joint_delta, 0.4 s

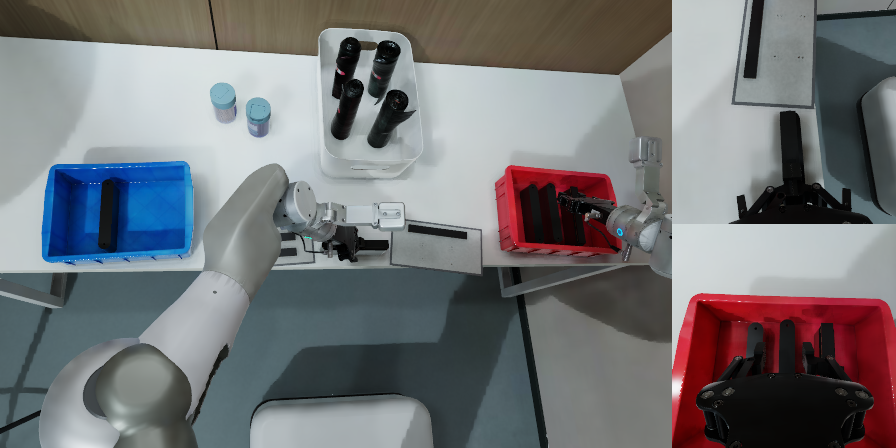R joints 72 56 -89 -69 99 31 -17, 605 -398 111, 60 -1 -80, -1 -100 0, 35. L joints -71 18 97 -45 -42 6 -54, 519 37 52, 1 -61 -80, -100 -2 0, 0. Camera 298 210 875, 29 -15 -94, -2 -99 15

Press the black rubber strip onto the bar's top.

R488500501504500484502499 L498501499498499504496500
